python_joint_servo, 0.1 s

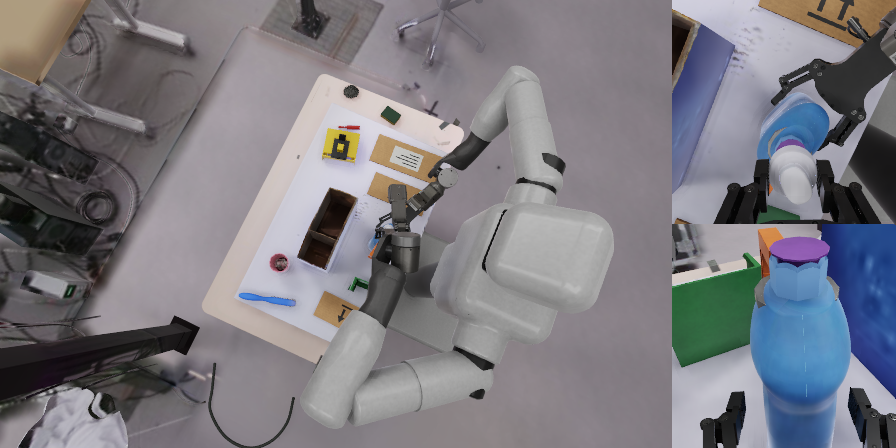R joints 53 65 -124 -113 36 -32 -11, 236 -47 89, 39 89 -26, 92 -40 0, 72. L joints -113 29 105 -130 -144 44 41, 247 -28 242, 14 -31 -94, -92 -40 0, 33. Camera 313 192 1240, 8 -17 -98, -91 -42 0
right.servo_j([0.933, 1.141, -2.159, -1.969, 0.627, -0.559, -0.189])
right.gripper.move(0.072)
left.servo_j([-1.974, 0.514, 1.825, -2.264, -2.514, 0.774, 0.715])
left.gripper.move(0.033)

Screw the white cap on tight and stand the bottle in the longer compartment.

right.servo_j([0.930, 1.123, -2.154, -1.963, 0.632, -0.552, -0.200])
left.gripper.move(0.000)
